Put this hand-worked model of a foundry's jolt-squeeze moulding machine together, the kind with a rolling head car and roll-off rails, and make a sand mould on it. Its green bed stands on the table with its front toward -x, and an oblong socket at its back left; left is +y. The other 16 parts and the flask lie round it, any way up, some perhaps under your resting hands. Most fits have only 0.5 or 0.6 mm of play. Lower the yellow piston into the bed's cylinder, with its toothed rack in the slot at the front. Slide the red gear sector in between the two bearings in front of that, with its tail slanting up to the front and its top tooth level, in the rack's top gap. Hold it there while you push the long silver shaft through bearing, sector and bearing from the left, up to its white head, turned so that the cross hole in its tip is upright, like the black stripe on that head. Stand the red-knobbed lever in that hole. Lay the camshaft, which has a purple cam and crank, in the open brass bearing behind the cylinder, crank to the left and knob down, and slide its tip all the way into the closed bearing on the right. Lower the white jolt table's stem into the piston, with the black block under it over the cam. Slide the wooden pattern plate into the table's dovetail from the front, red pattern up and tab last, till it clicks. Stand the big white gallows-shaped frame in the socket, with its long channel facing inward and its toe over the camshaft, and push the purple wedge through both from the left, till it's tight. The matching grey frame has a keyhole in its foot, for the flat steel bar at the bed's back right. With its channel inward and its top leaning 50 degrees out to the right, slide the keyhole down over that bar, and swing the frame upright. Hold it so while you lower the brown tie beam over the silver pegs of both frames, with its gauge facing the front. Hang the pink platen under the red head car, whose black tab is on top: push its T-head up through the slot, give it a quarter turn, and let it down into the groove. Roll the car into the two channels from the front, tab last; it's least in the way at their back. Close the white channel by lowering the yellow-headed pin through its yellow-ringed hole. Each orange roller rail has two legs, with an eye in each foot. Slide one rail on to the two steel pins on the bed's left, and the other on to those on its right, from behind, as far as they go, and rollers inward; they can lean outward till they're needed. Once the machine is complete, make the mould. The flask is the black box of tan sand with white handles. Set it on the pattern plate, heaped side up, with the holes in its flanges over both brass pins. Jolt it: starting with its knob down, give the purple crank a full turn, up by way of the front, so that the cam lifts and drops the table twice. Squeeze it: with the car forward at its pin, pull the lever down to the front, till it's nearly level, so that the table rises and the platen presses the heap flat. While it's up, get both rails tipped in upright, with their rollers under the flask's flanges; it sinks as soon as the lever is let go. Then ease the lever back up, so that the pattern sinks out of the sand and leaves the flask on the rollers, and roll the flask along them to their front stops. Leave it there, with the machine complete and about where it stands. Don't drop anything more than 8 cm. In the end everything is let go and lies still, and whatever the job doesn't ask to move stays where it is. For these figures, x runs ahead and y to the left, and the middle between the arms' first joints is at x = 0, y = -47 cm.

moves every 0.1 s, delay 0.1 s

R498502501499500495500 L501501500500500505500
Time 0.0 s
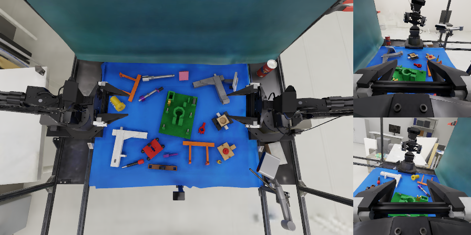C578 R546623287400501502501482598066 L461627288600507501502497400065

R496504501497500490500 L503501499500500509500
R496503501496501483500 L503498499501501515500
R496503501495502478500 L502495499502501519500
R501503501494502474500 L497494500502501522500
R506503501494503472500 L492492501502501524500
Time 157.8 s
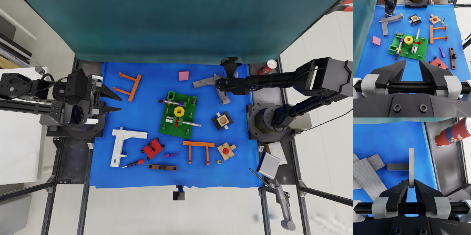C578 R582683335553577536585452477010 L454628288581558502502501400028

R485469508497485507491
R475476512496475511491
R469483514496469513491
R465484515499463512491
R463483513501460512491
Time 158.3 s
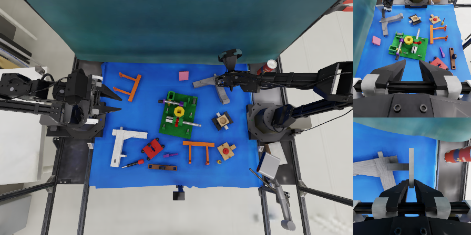C578 R573675339530584545592462510010 L454628288581558502502501400028

R460478511504456511491
R458474509507454511491
R456471505512453510491
R455470501515452509491
R455471496518452508491
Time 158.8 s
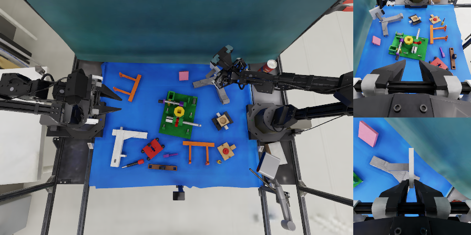C578 R555666343482581556568470566010 L454628288581558502502501400028

R455472493519453507491
R455475487522454506491
R455477483523455507491
R455482477525455506491
R457486473525455507491
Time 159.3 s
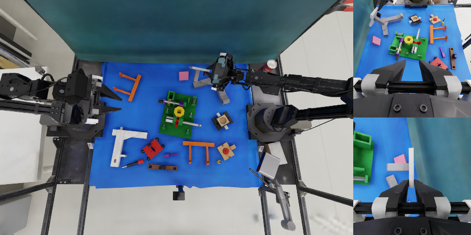C578 R535656338437561548512446584010 L454628288581558502502501400028

R460494467526456508491
R462498463525458510491
R467502459523460514491
R470505456522460516491
R479505454522462520491
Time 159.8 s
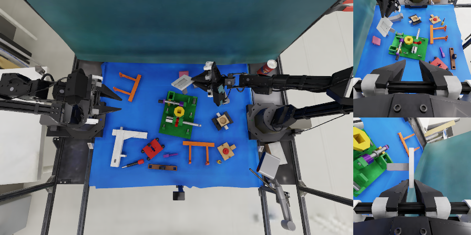C578 R518656323409539514471416545010 L454628288581558502502501400028

R487504453521464523491
R497500455519469528491
R504497460516473531491
R507504473509483523491
R506513486503492515491
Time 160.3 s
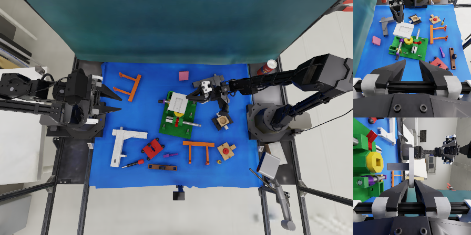C578 R514658303404507473492400501010 L454628288581558502502501400028

R504513496499498507491
R503509500498500504491
R502502501
R501499502
R501496502
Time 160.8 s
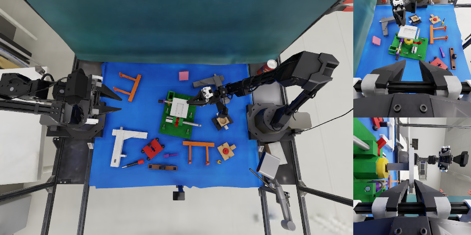C578 R515664301405500468500400498010 L454628288581558502502501400028

R501496501
R501495502
R501495502
R501497501
hold
hold
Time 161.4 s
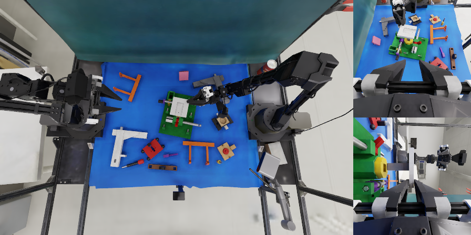C578 R515663301405498468502400499010 L454628288581558502502501400028

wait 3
R501501500
R501502502
R501504502
R500504501
R500503500
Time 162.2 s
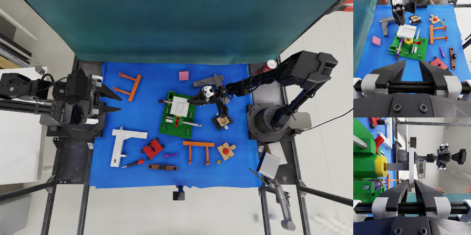C578 R516663302405498469502400499010 L454627288581558502502501400028

hold
R500502498
hold
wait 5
R499500499499501500491
hold
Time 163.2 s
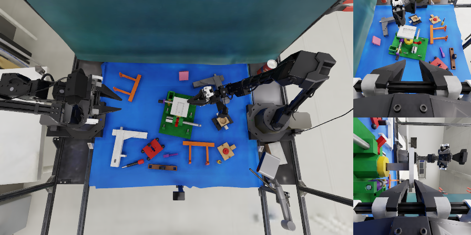C578 R516664302405498469502400500010 L454627288581558502502501400028

R499501500
R499502498
R500502498
R500502498
R500502498
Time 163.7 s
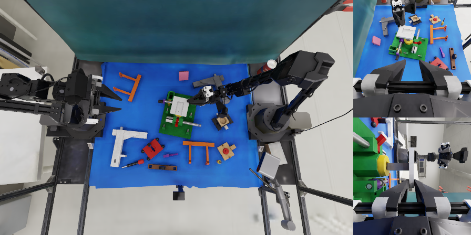C578 R516665303405498470502400500010 L454627288581558502502501400028

R499503498
R500504498
R499505499
R499504499
R499505499
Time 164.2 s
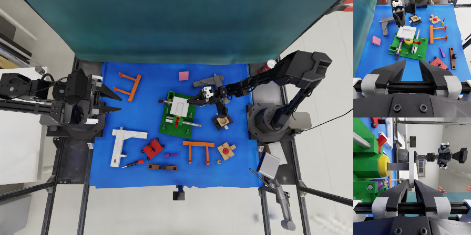C578 R516665302405497470503400500010 L454627288581558502502501400028

R499505499
R499505499
R499505498
R499504500
R499504498
R499505499
R499504498
R499504499
R499504499
R499504499
R499504499
R499503500
R499504499
R499504499
R499504499
R499505499
R499504499
R499504500
R499504499
R499504499
R499504500
R499504499
R499504498
R499503498
R499503497
R499504497
R499506497
R499506496
R499507497
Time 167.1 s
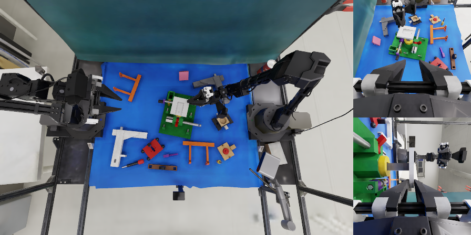C578 R516665302405496470504400500010 L454627288581558502502501400028

R499507497
R499507497
R499506496
R499506497
R499506496
R499507497
R499506496
R499506497
R499507497
R499506496
R499506496
R499507497
R499506497
R499506497
R499504497
R499503496
R499502497
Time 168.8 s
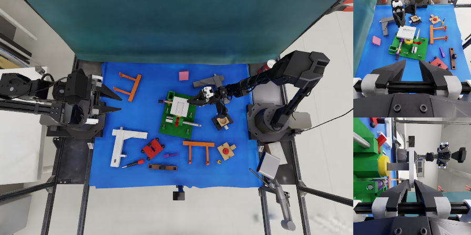C578 R516665302405496470504400500010 L454627288581558502502501400028

R499502497
R499502497
R499502497
R499502497
R499503497
R500503498
R500504497
R500505498
R500506498
R500506498
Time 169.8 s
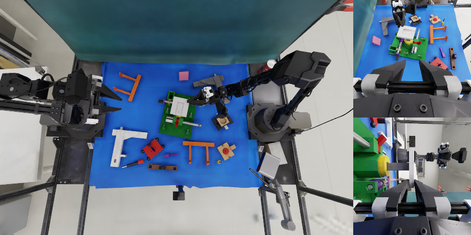C578 R516665302405496470504400500010 L454627288581558502502501400028

R500507498
R499505499
hold
hold
hold
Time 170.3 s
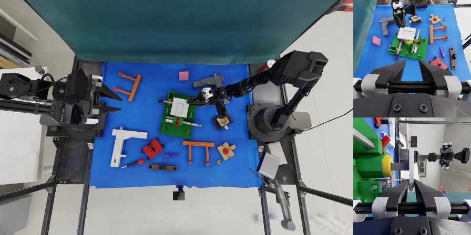C578 R516667302405498470502400500010 L454627288581558502502501400028

R499501500
R500503500500501500491
R500506500
R500506500
R501508501
R501508500500501501491
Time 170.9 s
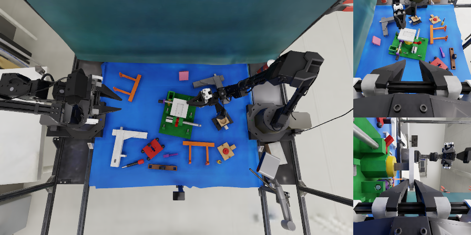C578 R516670302404499471501400500010 L454627288581558502502501400028

R500506500
R500506500
R500507500500501500491
R500504501
hold
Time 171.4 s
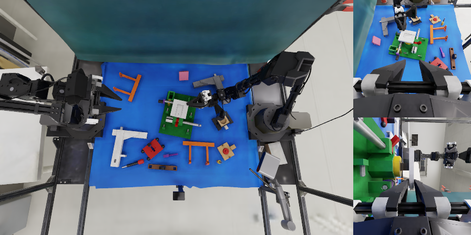C578 R516673302404499472501400499010 L454627288581558502502501400028

hold
hold
hold
R500499500500501501540
R500499500500501501540
R500500499500500500539
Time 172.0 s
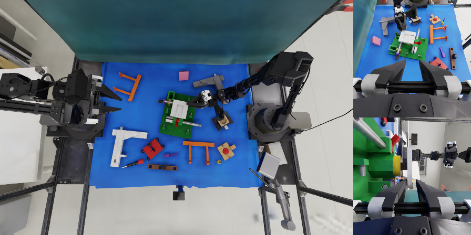C578 R516673302404498473503400499038 L454627288581558502502501400028

R500500499500499500519
R500501499500499500506
hold
hold
hold
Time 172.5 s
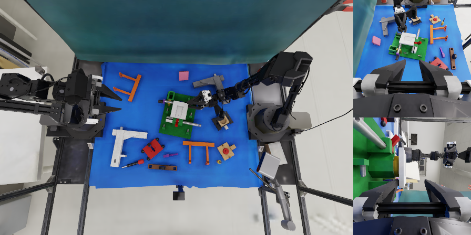C578 R516673302404498472503400499056 L454627288581558502502501400028

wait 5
R510499503
R520500505500500499500
R528492507500501496500
R531481506500501494500
R515488493497504485500
R497499481494507476500
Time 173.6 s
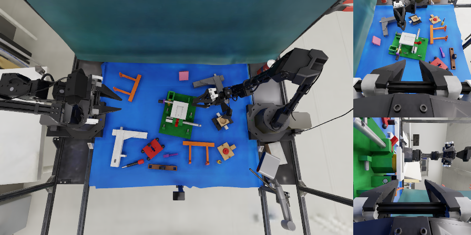C578 R524669304403505474495400501056 L454627288581558502502501400028

R491507470490509472500
R494507468488512472500
R503507470485516472500
R511508468482517473500
R522511465480518473500
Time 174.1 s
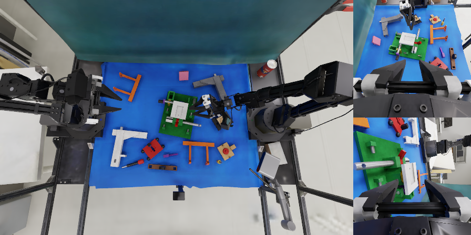C578 R521672291409538485460412523056 L454627288581558502502501400028

R530514464479518473500
R540518461478518471500
R547521460477518470500
R555523459479516469500
R561524460481515469500
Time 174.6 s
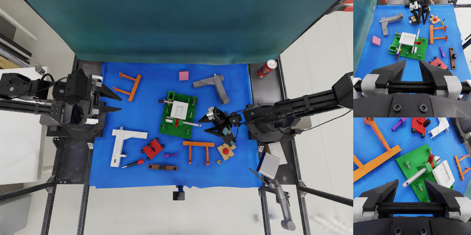C578 R536678274428569489441449563056 L454627288581558502502501400028

R565522463484514469500
R569522465486513468500
R566517470490511470500
R563514475492509472500
R552509482495506478500
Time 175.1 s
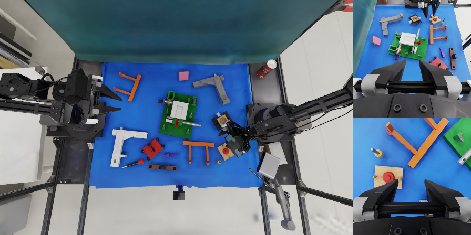C578 R563686259462591482445493583056 L454627288581558502502501400028

R542507488497505482500
R530505493499503488500
R523504496500501491500
R514503498500500494500
R508503500501499496500
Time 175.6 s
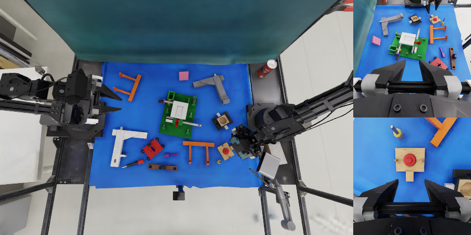C578 R577688254480596480451508587056 L454627288581558502502501400028

R505503501
R504502500
R504503500
R503503501
R502502500
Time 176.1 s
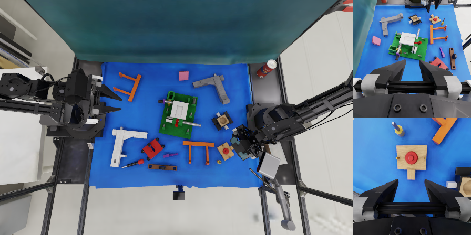C578 R578688254481596480451509587056 L454627288581558502502501400028

hold
hold
hold
hold
hold
R499508498500500501482
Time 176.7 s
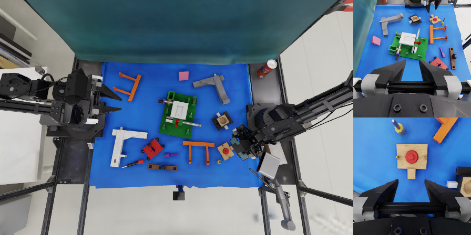C578 R579688254482596481451509587056 L454627288581558502502501400028

R497514497499500501482
R498515498500500500489
R499513499
R499512499
R500511499
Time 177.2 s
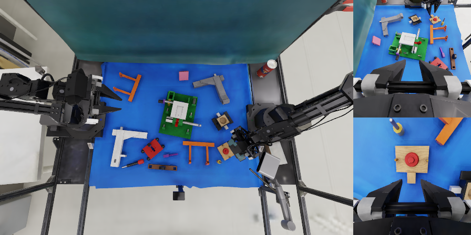C578 R577693253482596481450508586039 L454627288581558502502501400028

R501510499
R501509499
R501509499500499500500
R501507500
R501505501
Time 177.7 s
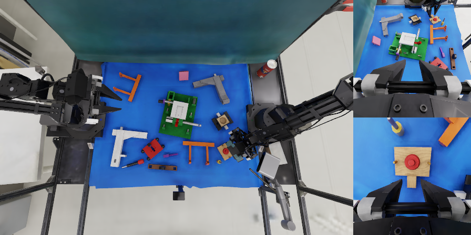C578 R577697252482596481449508586039 L454627288581558502502501400028

R501505501
R501503501
R502502501
R502501501
R502501501
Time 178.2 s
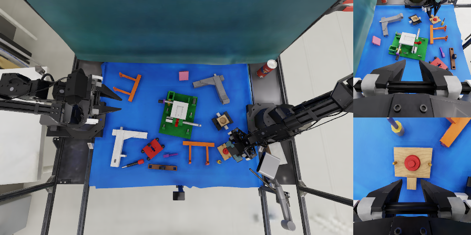C578 R577698252482596480449508586039 L454627288581558502502501400028

R502501501
R502501502
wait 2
R500500500500501500461
R500500500499501500461
R500500500500500500476
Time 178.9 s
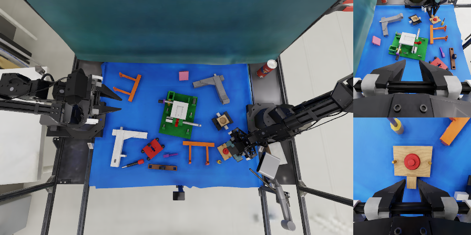C578 R577699252482596481450508586022 L454627288581558502502501400028

R500500500500500500481
R500500501500500500481
R500500501500500500482
hold
hold
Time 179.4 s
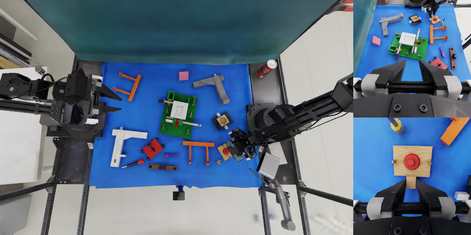C578 R577699252482596480450508586019 L454627288581558502502501400028

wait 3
R498493503
R497487506
R489477511
R483469515
R468464509499509499490
R456463501498518497490
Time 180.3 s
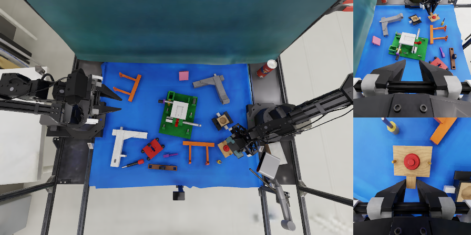C578 R574690257484597481452509587019 L454627288581558502502501400028

R448468489498527494490
R444473481498533492490
R442478476499536493490
R442481473500536494490
R443484473501536495490
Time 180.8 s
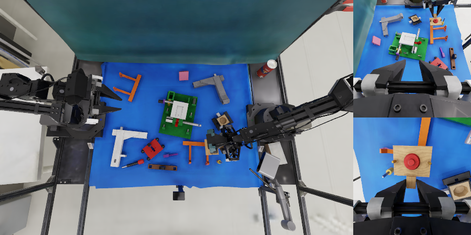C578 R554681252487598487499513599019 L454627288581558502502501400028

R444485475502537496490
R444488481503539497490
R445489486503539498490
R446490493504540499490
R446490500505541499490
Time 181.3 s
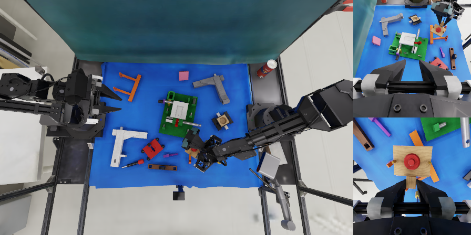C578 R529678245493600500564505577019 L454627288581558502502501400028

R446491510507543500490
R446491519508545501490
R450492528509546502490
R452491532510546503490
R459491535510543504490
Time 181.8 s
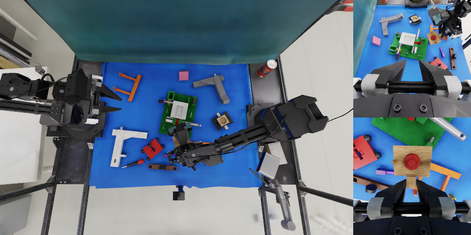C578 R511678251500599514597497523019 L454627288581558502502501400028

R466491535510539504490
R479490532507524504490
R490488528504511504490
R495488521501504504490
R496488523501503503490
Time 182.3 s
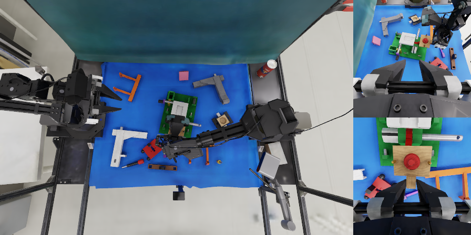C578 R503679261506597523599497484020 L454627288581558502502501400028

R496488523502503503490
R496488522502504503490
R496488522502504503490
R495487523502504503490
R495487522502504502490
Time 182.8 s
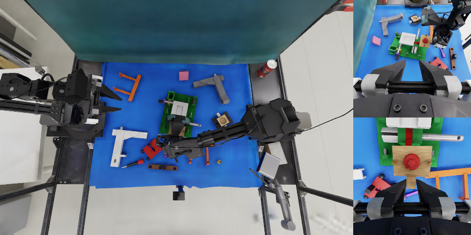C578 R503680261506597523599498484020 L454627288581558502502501400028

R495486523502504503490
R496489519501504502490
R497491506
R500493491
R499494491
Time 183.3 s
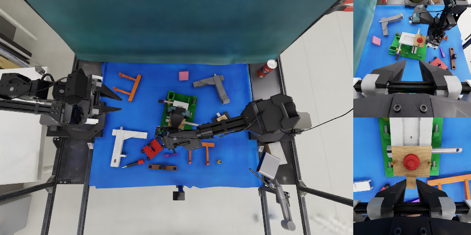C578 R502678269506597525598499479019 L454627288581558502502501400028

R499495491
R499498491
R499499492
R500499493
R500499494
